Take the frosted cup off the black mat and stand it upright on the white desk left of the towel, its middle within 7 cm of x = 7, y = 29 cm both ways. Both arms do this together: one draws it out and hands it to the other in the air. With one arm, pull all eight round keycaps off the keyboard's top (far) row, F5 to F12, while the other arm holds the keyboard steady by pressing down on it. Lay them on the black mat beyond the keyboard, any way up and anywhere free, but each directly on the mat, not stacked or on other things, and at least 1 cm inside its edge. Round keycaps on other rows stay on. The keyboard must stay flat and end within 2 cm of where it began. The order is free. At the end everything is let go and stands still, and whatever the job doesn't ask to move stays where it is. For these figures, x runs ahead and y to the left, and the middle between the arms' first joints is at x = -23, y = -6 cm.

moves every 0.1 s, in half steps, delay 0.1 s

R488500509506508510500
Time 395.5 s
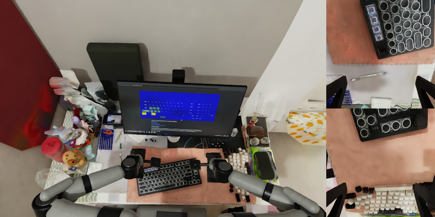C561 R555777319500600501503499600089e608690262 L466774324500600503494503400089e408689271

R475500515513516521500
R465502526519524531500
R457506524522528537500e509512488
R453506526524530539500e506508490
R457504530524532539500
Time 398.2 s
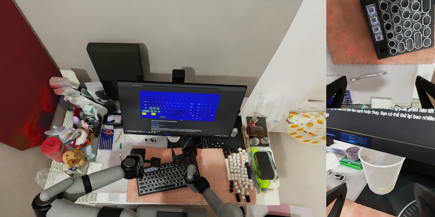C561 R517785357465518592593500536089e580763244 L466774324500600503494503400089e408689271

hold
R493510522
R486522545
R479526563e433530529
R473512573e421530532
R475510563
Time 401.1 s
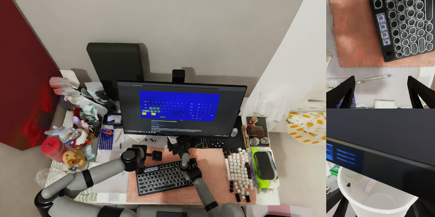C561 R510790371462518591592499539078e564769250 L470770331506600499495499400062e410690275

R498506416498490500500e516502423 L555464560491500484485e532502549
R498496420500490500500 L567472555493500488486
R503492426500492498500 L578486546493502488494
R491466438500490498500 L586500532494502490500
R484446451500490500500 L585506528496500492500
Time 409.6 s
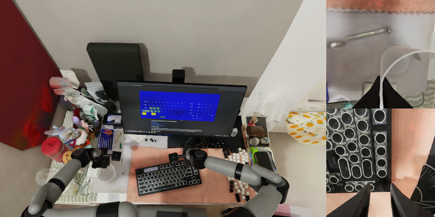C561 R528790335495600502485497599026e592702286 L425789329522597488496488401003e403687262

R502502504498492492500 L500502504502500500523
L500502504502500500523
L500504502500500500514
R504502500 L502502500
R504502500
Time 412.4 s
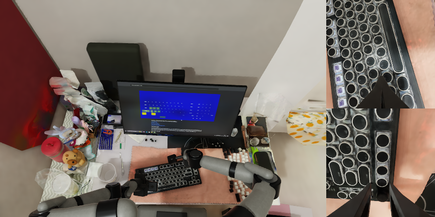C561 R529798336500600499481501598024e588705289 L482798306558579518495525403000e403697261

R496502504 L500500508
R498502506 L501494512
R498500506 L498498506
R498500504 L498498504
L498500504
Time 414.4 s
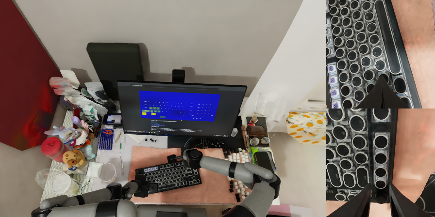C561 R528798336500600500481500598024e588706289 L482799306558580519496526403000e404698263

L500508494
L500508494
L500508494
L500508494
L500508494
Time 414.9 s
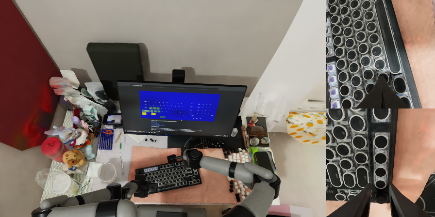C561 R528798336500600500481500598024e588706289 L482800306558579519496526403000e404698263

L500510494
L500510494
L500510494e500496498
L500510494e500496498
L500508496
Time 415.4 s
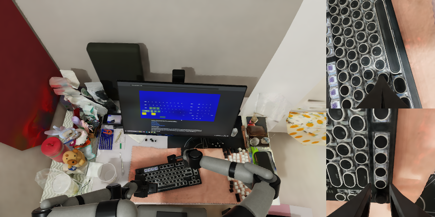C561 R528798336500600500481500598024e588706289 L482800306559579519496526404000e404698263

L500508496
L500508496
R500508502 L500508496
R500516502 L500508496
R500518502 L500508496
R498514502 L500508496
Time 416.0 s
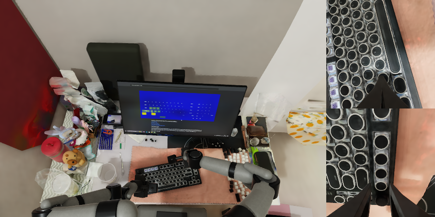C561 R529800336500600500482500598024e588707289 L482800306559579519496526404000e404698263

R496510502 L500508496
R498506500 L500506496
R498504500498500500486 L500506496
R498502500500500500486 L500508496
R498502498500498500493 L500508496
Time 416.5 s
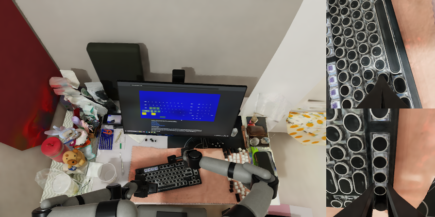C561 R529801336500600500482500598015e587708290 L482800306559579519496526404000e404698263

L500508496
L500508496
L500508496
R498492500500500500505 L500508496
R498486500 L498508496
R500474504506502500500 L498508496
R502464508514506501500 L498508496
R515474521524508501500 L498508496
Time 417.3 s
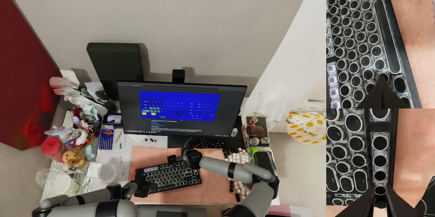C561 R528799337500600503482497598014e588708289 L482800306559579519496526404000e404698263

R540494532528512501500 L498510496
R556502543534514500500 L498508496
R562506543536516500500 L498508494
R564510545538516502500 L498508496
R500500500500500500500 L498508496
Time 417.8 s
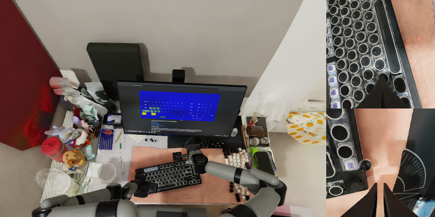C561 R536797347499594533491467594008e593709284 L482800306559579519496526404000e404698263

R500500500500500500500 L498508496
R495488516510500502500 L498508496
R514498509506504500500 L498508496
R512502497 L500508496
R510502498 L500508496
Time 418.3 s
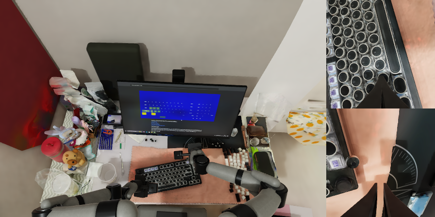C561 R536797349498593537491463592008e594711283 L482800306559579519496526404000e404698263

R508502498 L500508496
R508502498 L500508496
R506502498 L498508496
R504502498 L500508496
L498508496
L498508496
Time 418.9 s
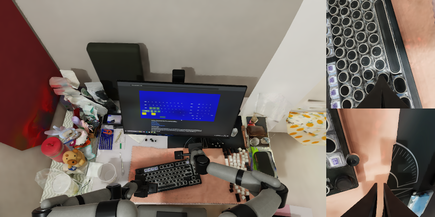C561 R537797349498593537492463593008e594710283 L482800306559579519496526404000e404698263

L498508496
R491492488486496499516 L500508496
R481486479474494497516 L498508496
R469478477464490496509 L500508496
R459482474456488498500 L500508496
R463490478462488498500 L498508496
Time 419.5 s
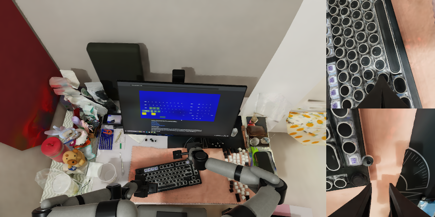C561 R534795344500599516488484598023e592706286 L482800306559579519496526404000e404698263

R471496483472492497500 L498508496
R482506491486496499500 L500508496
R490514496 L500508496
R496518498 L498508496
R496520496 L498508496
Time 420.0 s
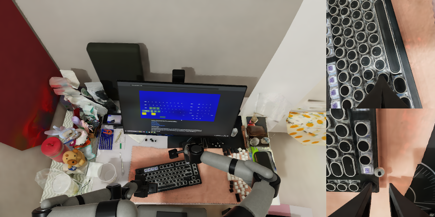C561 R530795342501600500484500599023e587704290 L482800306559579519496526404000e404698263

R494514496 L498508496
R494506500 L498508496
R496502504 L498508496
R494500504 L500508496
R496500504 L498508496
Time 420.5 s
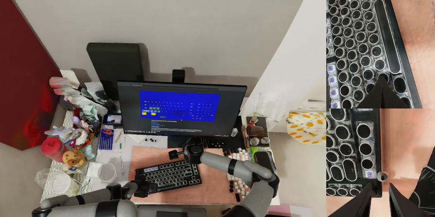C561 R530798341501600499484501599023e587706290 L482800306559579519496526404000e404698263

L498508496
L498508496
L498508496
L498508496
R492502500500496502500 L498508496
R484506501500494504500 L498508496
R490510500 L498508496
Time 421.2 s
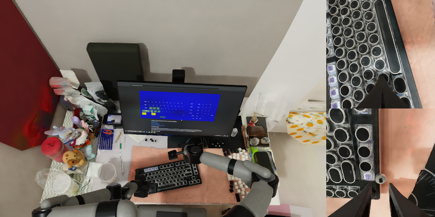C561 R529798341500600500482500598023e586706291 L482800306559579519496526404000e404698263

R496514498 L498508496
R500508500 L500508496
L498508496
L498508496
L498508496
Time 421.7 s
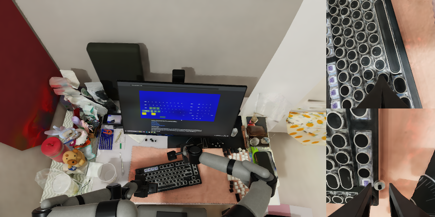C561 R528800341499600500481500598023e586708291 L482800306559579519496526404000e404698263

L498508496
L498508496
L498508496
L498508496
R500506498 L498508496
R500510498 L498508496
R500510500 L498508496
R500508502 L500508496
R500504502 L498508496
R500502500 L498508496
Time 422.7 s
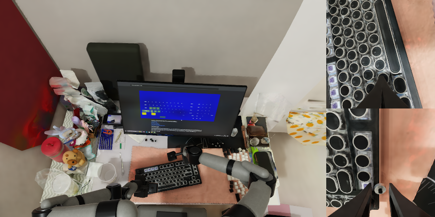C561 R528801341499600499481501598023e586709291 L482800306559579519496526404000e404698263

R500502500502500500487 L498508496
R500500500502500500487 L498508496
R500500500500500500493 L498508494
R502500500500500500495 L498510494
R500500500500500500495 L498510494
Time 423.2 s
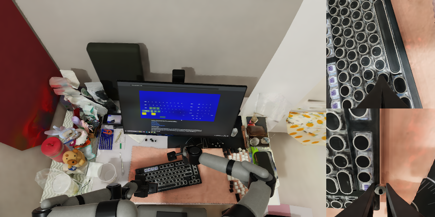C561 R528802341499600500481500598015e586708291 L482800307559579519496527404000e404698263

R500500500500500500495 L498510494
R500494500500500500504 L498510494
R500486500 L498510494
R504478502 L498510494
R504470504 L498510494
R506478504 L498512494
R506492498 L498512494
R504498492 L498510494
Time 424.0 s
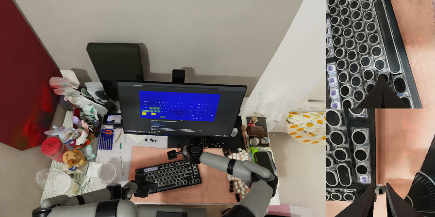C561 R528798343499600502480498598015e586706291 L482800307559579519496527404000e404698263

R504498492 L498510494
R502496494 L498510494
R502496494 L498510494
R500496496 L498510494
L498510494
L498510494
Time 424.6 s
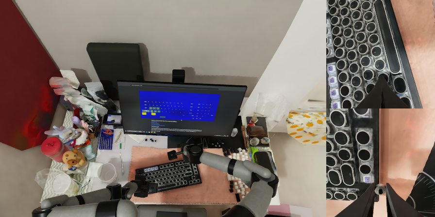C561 R528798341499600500480500598015e587706290 L482800307559579519496527404000e404698263

L498508494
L498508494
R515500513514504499500 L498508494
R529502525526508501500 L498508494
R546504538538514502500 L498508494
R554508540542516502500 L498508494
R558512541546516502500 L498508494
R560516539546516504500 L498508494
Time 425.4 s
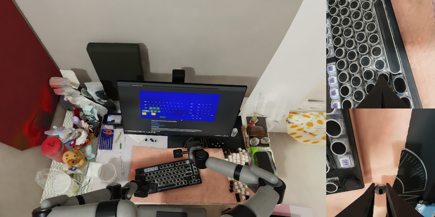C561 R537797349498596527489473596015e593709285 L482800307559579519496527404000e404698263

R564526535544516504500 L498506494
R568532535542516502500 L498506494
R560538533536512502500 L498506494
R552542534530510501500 L498506494
R533534525518506499500 L498506494
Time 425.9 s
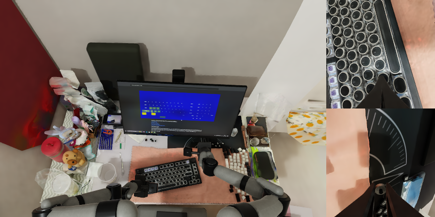C561 R551802360501580560503440580015e598718277 L482800307559579519496527404000e404698263

R509524516506500500500 L498506494
R491508512504498502514 L498506494
R492498510504498500510 L500506494
R496496506504498500506 L498506496
R498500504 L500506494
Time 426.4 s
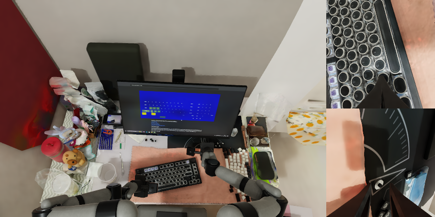C561 R554806362502578563504437578024e597722276 L482800307559579519496527404000e404698263

L500506496
L498506496
L498506496
L498506496
L498506496
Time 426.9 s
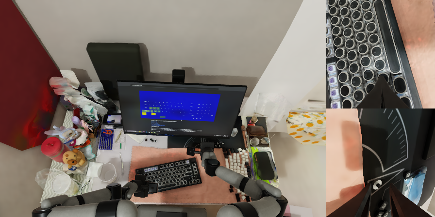C561 R555806363502577564504436577024e597722276 L482800307559579519496527404000e404698263

L500506496
L500504496
L498504496
R479486481486496499500 L500506496
R456472464474492497500 L498506496
R436452449462488498500 L498506496
R431444445458486498500 L500506496
R427450441456484496500 L498506496
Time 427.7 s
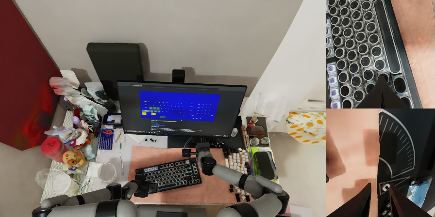C561 R546801355500588548497452588024e596715280 L482800307559579519496527404000e404698263

R425460439454484496500 L500506496
R423474435454484496500 L498506496
R423482435454484496500 L498506496
R439490445462488498500 L498506496
R456492458470490497500 L498506496
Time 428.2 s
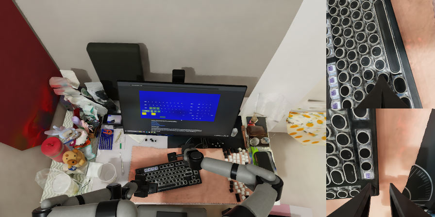C561 R526794340498599511483489598024e589706288 L482800307559579519496527404000e404698263

R481510473482496497500 L498506496
R493524486492498498500 L498506494
R502526490 L498506496
R503526488 L498506494
R500514492 L498506494
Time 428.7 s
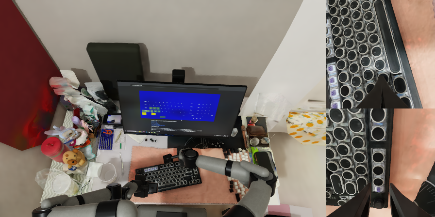C561 R523797336499600500480500598024e585706291 L482800307559579519496527404000e404698263

R500506496 L498506496
R500502496 L498506494
R502502498 L498506494
R502502496 L498508494
R502502496 L498506494
L498506494
L498508494
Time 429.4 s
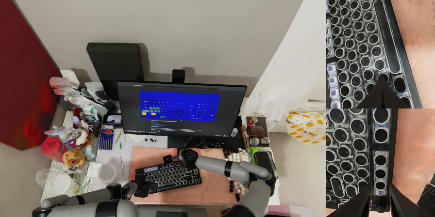C561 R523798336499600500480500598024e585708291 L482800307559579519496527404000e404698263

L498508494
R502508500 L498508494
R502516504 L498508494
R502518502 L498508494
R498516498 L498508494
R496510498 L498508494
R498506500 L498508494
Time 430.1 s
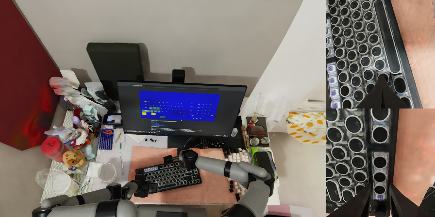C561 R523801336499600500480500598024e585709291 L482800307559579519496527404000e404698263

R498502500500500500485 L498508494
R498502500500500500485 L498508494
R498502500500500500494 L498508494
L498508494
L498508494
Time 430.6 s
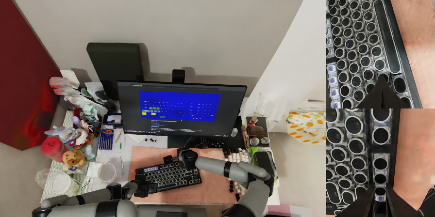C561 R523801336499600500480500598014e585709292 L482800307559579519496527404000e404698263

L498510494
R500494500500500500505 L498510494
R500486500 L496510494
R500476502 L496510494
R500470504 L496510494
R500476504 L496512492
R500486500 L496512492
R504494496 L496512492
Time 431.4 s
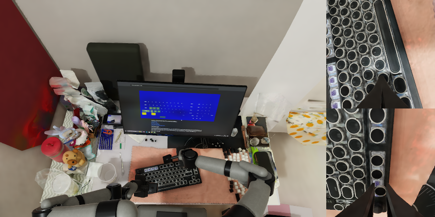C561 R523798337499600501479498598014e585707292 L482800307559579519496527404000e404698263

R504496494 L496512494
R504496494 L496512492
R504496496 L496512492
R504496500 L496512494
R502496502 L496512494
L496512492
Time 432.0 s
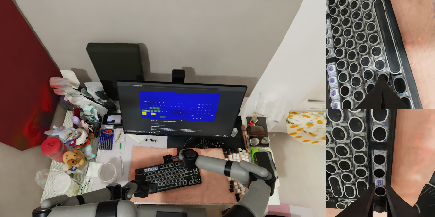C561 R523798336500600500480500598014e585707291 L482800307559578519496527404000e404698263

L496512492
L496512492
R513500515514504501500 L496512494
R525500529526508503500 L496512492
R542504546538514502500 L496512492
R550510550542516502500 L496512494
R552514552544516504500 L496512492
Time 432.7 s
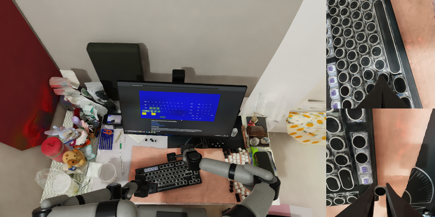C561 R529797343499598519487481597014e589709288 L482800307559578519496527404000e404698263

R554516552544514504500 L496512492
R558526549544514502500 L496510494
R560532547544514502500 L496512492
R552538544538512504500 L496512492
R552544540530512503500 L496510494
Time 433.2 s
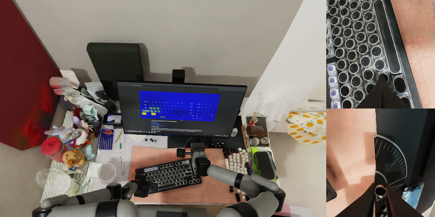C561 R542800357500583556500444583014e595719280 L482800307559578519496527404000e404698263

R527534529516506499500 L496510494
R505526518 L496512492
R487508513502496502514 L498510492
R490498508504498502510 L496510494
R496498504504498500506 L496510494
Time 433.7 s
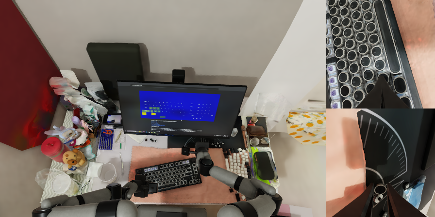C561 R548806362502578563504437578021e594725278 L482800307559578519496527404000e404698263

R496500502 L496510492
R496500502 L496510494
R496500502 L496510494
R496500502 L498510492
R496500502 L498510494
